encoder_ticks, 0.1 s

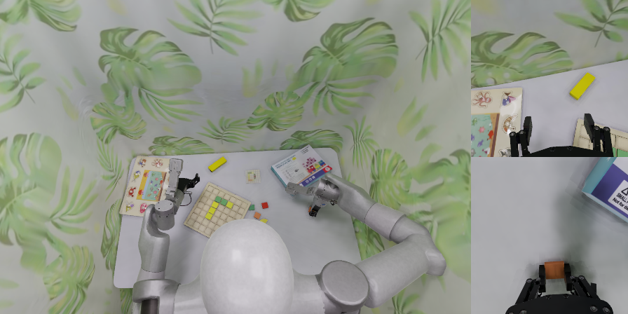R joints 66 67 -99 -101 29 53 38, 337 -325 13, 0 0 -100, 90 -44 0, 24. L joints 6 20 4 -125 -31 61 11, 463 202 174, 79 -16 -59, -18 -98 3, 71. Camera 6 23 1216, 45 -2 -89, -6 -100 -1
2797,2809,926,903,2380,2649,2483,24,2114,2272,2093,628,1696,2739,2174,71

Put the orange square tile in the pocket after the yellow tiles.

2821,2824,927,879,2369,2662,2510,18,2114,2272,2093,628,1696,2739,2174,71
